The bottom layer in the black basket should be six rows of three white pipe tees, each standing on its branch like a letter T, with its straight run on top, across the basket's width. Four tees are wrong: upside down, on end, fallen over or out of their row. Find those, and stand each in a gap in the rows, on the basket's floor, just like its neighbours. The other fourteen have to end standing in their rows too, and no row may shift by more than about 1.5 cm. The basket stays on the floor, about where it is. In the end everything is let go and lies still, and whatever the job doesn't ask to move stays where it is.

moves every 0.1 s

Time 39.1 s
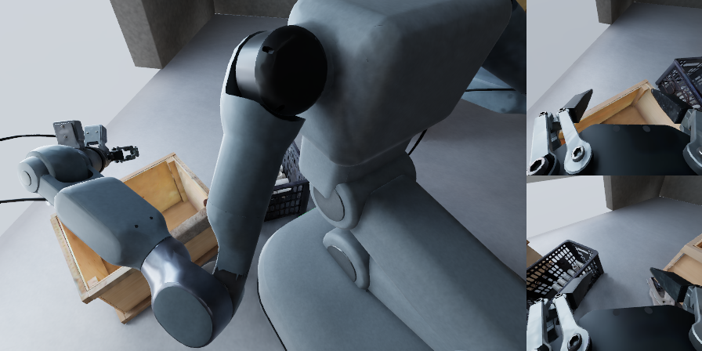C548 R574627468440557556568500573102e661575346 L393634392484560579598498521102e475608282

R494505504497499499460 L505501504499501499460
R487510507494498497460 L509503507498502499460
R479515506493497496460e518506547 L514503512496504499460
R475519501492496496468e519502552 L517504515495505499475
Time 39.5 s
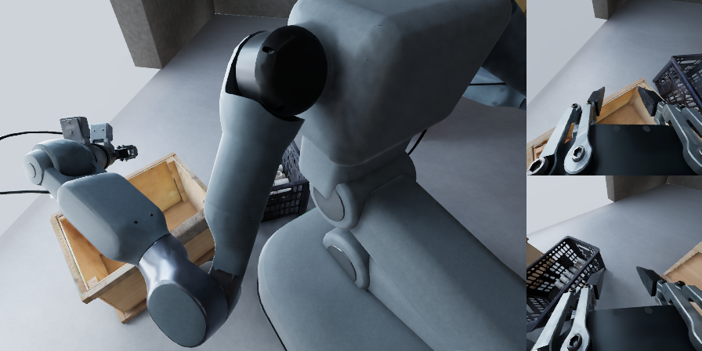C548 R568632470441564550567504574055e665578359 L397636395488563576598497518057e473607282

R475522492492497495479 L520503518496505499488
R475522488493498495490 L521505518496505498495
R473520484494498497500e506502535 L520504517495505498500e468464479
R474519483495498497500e511491544 L520504517495506498500e456444469
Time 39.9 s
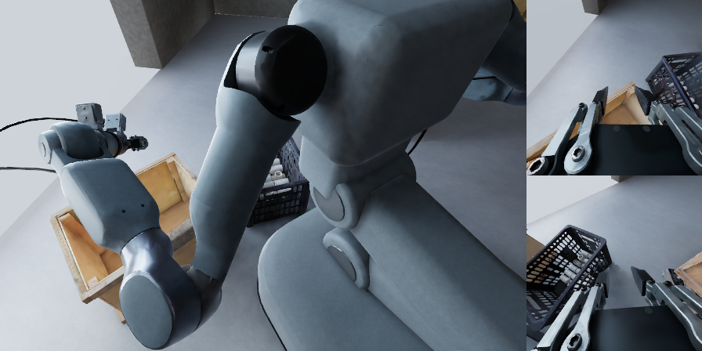C548 R559641466445572542566507575040e668580375 L404636402494567574599495512049e464599279

R476520480494498496500 L522512511492507498500
R475519480494498496500 L524513512493506497500
R475517480495498495500e501496554 L522509514494505498500e464458498
R475516479495498495500e497497557 L522509514494505498500e464459503
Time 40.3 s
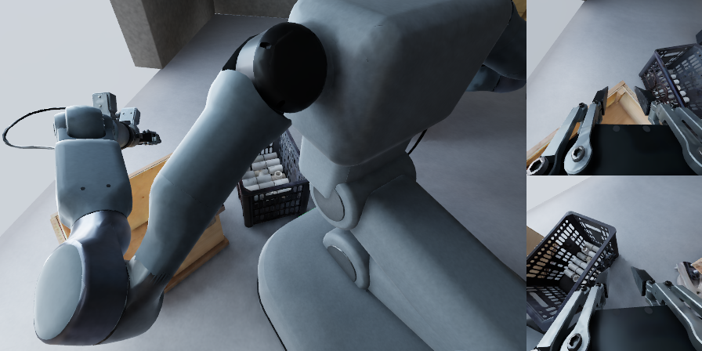C548 R549649458449579535566509575040e669579394 L413639408502573568600492505049e449582275

R474513478495498495500 L522510513493506498500
R473511478495499495500 L521509514494506498500
R471508477495499494500e477512555 L520506516495505498500
R472507477495498494500e472513555 L519507515495505498500e470469520
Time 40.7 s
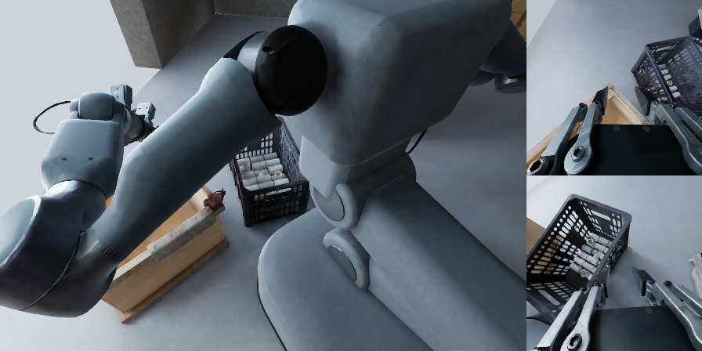C548 R539654449456586528566510574040e662584414 L422642414510578562599489499049e437570281

R472505478495498494500 L519506515494506499500e471469523
R472505478495499493500 L518506515494505499500
R470505479495499493500e455526538 L518506515495505498500
R470505481495499494500 L517506515495505498500
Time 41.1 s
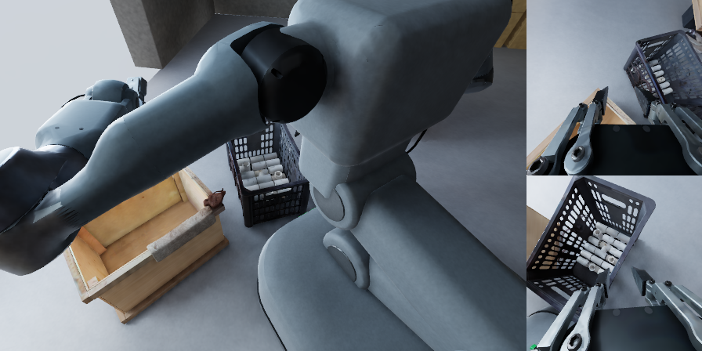C548 R529657440465592520567509574040e647593429 L430645419517582555599485492049e427562290

R481503491498499497500 L508503509497503500500e486484519
R484504491497499497500e473507520 L507502509497503500500
R484506491496500495500e468505525 L510503510497503499500
R481504491497499495500 L510502511497503499500
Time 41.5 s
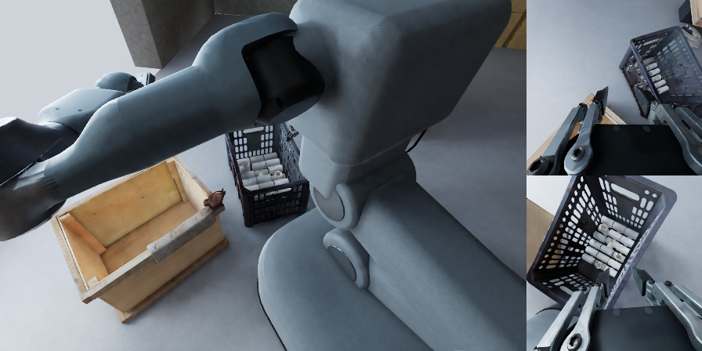C548 R522659436471594515567509574040e635598436 L435646423520584550598484489049e422557298

R489502496 L505501506
R491502496499500498500e484496516 L503501505499501500500
R492503495498500498500e483492521 L505502505498501499500
R491503496499499498500 L506502506
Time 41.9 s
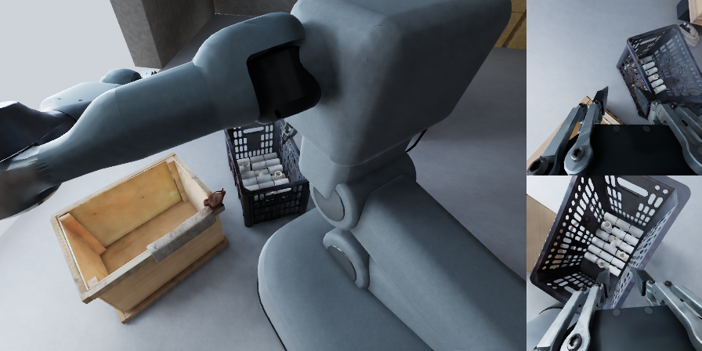C548 R518660434474596512567509574040e627598442 L437646425522585548598482487049e420554302

R492503497499500498500 L503501505499501500500
R493502496e485492516 L503501503
R494501498499500498500e486486521 L503501504499501500500
R495502499 L503501504
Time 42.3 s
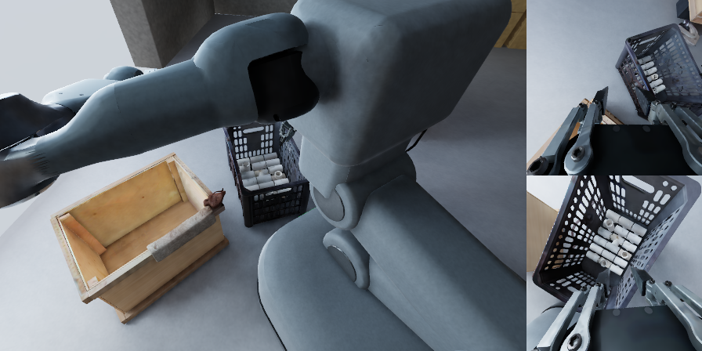C548 R515660432476596511567509574040e622596447 L438647426522586547597482486049e419553305

R494502499499500498500 L503501504499501500500
R496502497e490489514 L502501502
R498500500e494487514
R500500502
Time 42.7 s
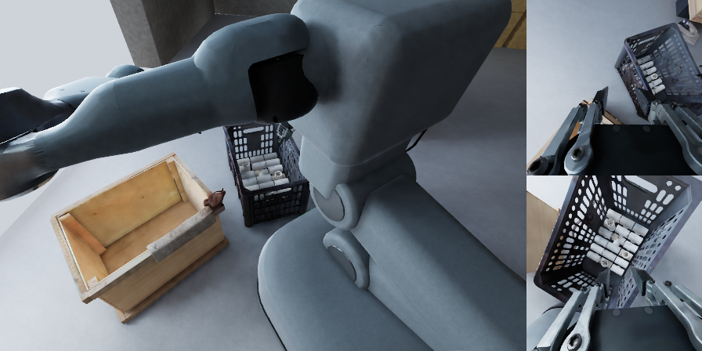C548 R514661432477597510567508574040e618594451 L439647427523586546597482486049e418552307

hold
hold
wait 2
R496507503498504498500 L506501502498505498500
R492515506496507497500 L513502503496509497500
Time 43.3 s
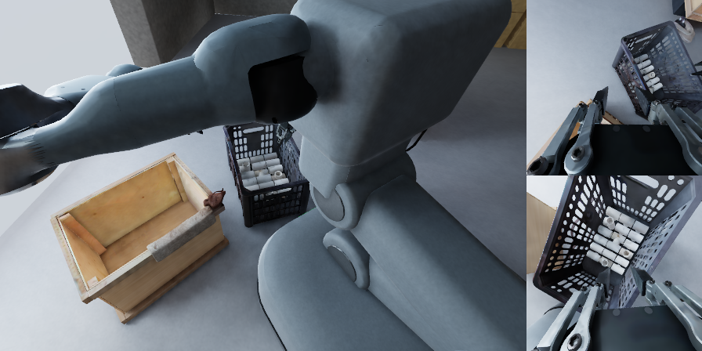C548 R513663432479597508569509571040e616594452 L442647427527586543596479482049e417551310

R487522511495511495500e474499510 L516502507494512496500
R485527513494514493500e468497512 L518502507493514495500
R483529516495514492500 L518502508493514495500
R485530515494514492500 L518503508493514495500
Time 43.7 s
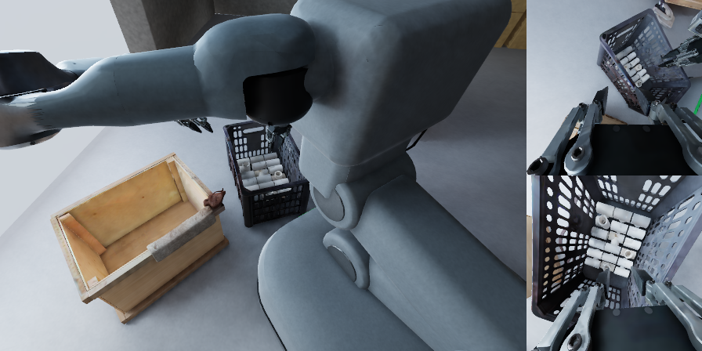C548 R507673435489599502582508557040e604595454 L451648429541587527588469465049e414547326

R486531514494514493500e469500505 L519504507493515495500
R486530516494514493500e469496507 L519504508493515495500
R487531516495512493500 L519504508493515495500e504486554
R487532514495512493500 L519504509493515495500e507484557
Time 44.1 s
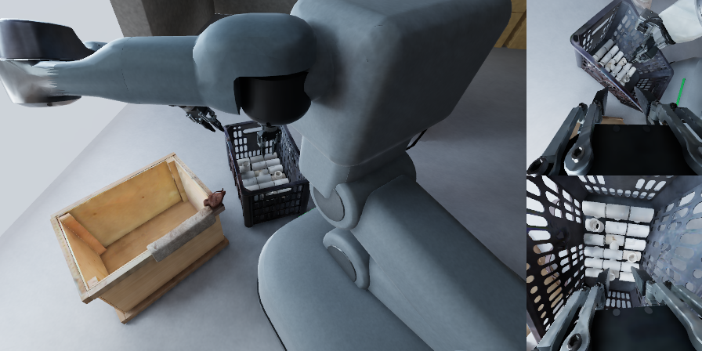C548 R501685440498600494591504541040e593596455 L461649431553584507575457450049e415545346

R488533511495512494500 L516504507492514496500
R489533510495511495500e472500498 L516504507492514495500
R496521506497506496500e482494504 L509503505496508497500
R499519509500504497500 L507505505497507498500
